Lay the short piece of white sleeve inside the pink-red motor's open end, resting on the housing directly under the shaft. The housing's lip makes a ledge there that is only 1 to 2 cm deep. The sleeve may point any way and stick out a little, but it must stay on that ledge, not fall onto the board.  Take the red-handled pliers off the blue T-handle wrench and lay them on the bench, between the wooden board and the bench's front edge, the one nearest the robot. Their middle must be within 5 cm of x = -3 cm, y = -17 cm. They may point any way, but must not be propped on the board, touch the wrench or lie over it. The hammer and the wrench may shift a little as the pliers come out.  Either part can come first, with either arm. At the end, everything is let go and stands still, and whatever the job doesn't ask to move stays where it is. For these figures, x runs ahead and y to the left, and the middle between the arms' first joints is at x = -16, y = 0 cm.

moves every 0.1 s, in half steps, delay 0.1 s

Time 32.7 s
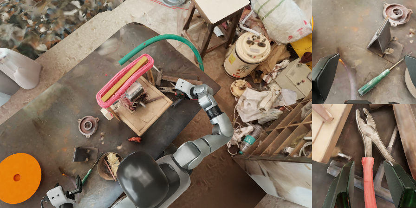C575 R526744325444579524539500592034e566701272 L408720225473559576593497536082e448719178

R497508500
R499508502500498500500
R497508500
R497506500
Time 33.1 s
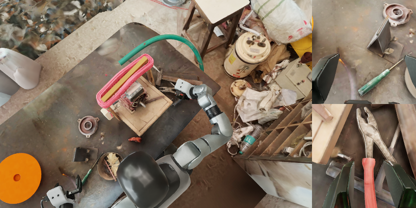C575 R525745325443579523538500593034e565701273 L408720225473559576593497536082e448719178

R497508500
R497508500
R499508502
R499508502
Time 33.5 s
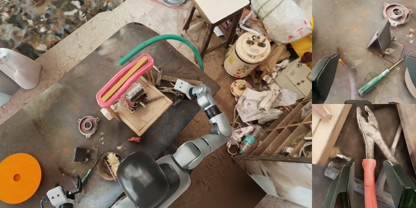C575 R525746325443579523537500593034e565702273 L408720225473559576593497536082e448719178

R500506500
R498506499
R497506500
R497508500
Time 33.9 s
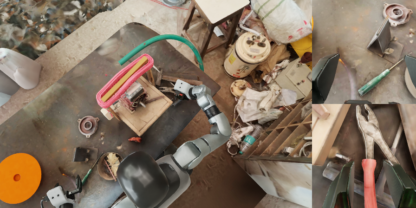C575 R525747325443579523537500593034e564703273 L408720225473559576593497536082e448719178

R497510500
R497510500
R497508500
R497508500
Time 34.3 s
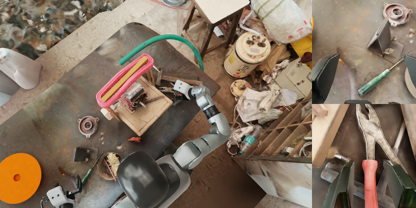C575 R524749326443579523538500593034e564703273 L408720225473559576593497536082e448719178

R497508500
R497506500
hold
hold
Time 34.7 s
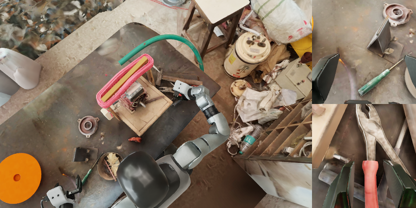C575 R524750326443579523538500593034e563704273 L408720225473559576593497536082e448719178

hold
hold
R500500500500498500467
R500500500500498500467
R500500500500498500482
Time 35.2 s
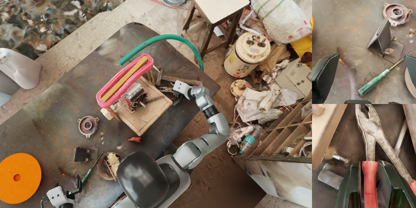C575 R524750326443579523537500593019e563704273 L408720225473559576593497536082e448719178

R500500500500500500482
R500500500498500499482
hold
hold
